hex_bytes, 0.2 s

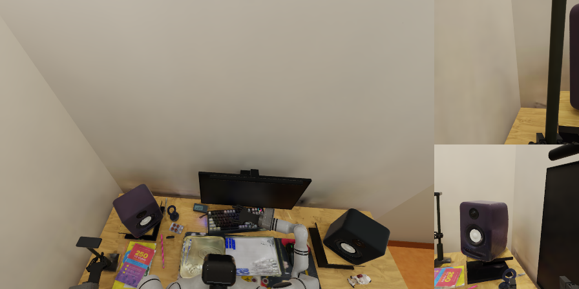R 101 973 413, -91 23 35, 34 -7 94, 61. L -581 1114 246, -24 21 95, 97 9 22, 14. Camera 1289, 1 73 68, 100 -2 0

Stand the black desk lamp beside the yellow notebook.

80080080080080080000C8257FC8047FE8127FCFFF
